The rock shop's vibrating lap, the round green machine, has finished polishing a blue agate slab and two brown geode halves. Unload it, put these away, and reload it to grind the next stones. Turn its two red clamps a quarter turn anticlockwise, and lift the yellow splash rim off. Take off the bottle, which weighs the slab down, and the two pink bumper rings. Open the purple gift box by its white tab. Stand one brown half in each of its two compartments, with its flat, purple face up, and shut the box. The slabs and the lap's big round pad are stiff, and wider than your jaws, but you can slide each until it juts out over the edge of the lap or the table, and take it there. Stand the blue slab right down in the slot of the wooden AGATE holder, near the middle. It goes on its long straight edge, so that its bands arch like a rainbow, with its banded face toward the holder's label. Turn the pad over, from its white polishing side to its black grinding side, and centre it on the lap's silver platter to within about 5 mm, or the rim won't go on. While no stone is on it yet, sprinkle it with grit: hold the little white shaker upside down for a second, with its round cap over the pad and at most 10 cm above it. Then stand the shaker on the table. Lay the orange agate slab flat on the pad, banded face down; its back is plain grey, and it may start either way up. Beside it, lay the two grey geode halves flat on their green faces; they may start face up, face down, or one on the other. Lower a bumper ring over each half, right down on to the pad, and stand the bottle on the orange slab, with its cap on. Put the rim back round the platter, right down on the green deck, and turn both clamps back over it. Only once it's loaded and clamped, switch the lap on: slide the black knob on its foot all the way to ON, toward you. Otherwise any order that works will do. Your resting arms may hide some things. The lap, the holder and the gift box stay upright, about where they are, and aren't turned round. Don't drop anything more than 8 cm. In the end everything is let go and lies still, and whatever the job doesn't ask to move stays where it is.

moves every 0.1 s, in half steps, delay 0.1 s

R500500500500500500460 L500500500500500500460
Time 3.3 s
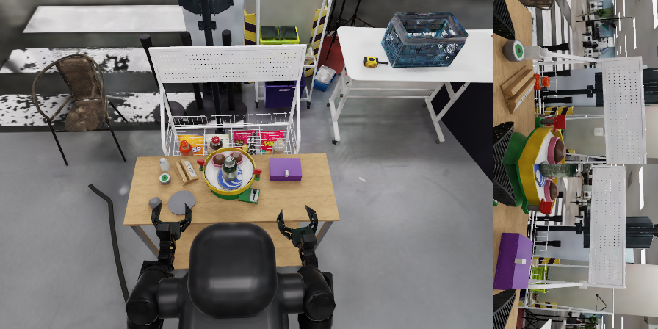C557 R550780385481498598598496519095e555775236 L429786392496508600600505503094e424780241

R500500500500500500460 L500500500500500500460
R500500500500500500460 L500500500500500500460
R500500500500500500461 L500500500500500500463
R500500500500500500477 L500500500500500500478
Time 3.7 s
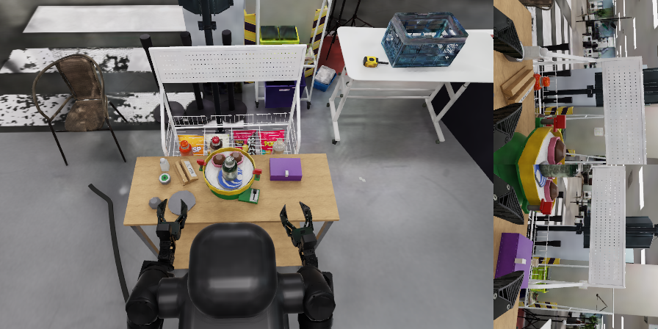C557 R550780385481498598598496519055e555775236 L429786392496508600600505503053e424780241

R500500500500500500487 L500500500500500500488
R500500500500500500495
hold
hold
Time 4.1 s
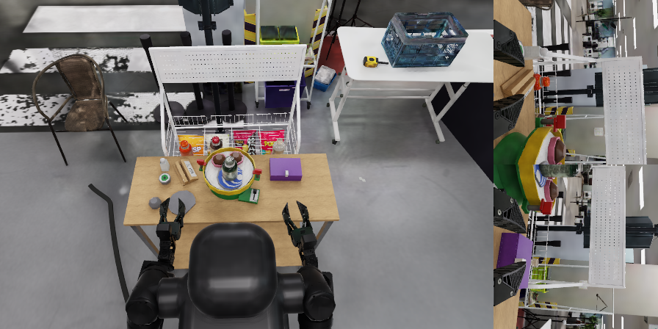C557 R550780385481498598598496519038e556775236 L429786392496508600600505503037e424780241

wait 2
R506494502484496497500
R512488503470492496500
R512460509470490494500e596508534 Le458492506
R509458519468490494500e610528574 Le446488507
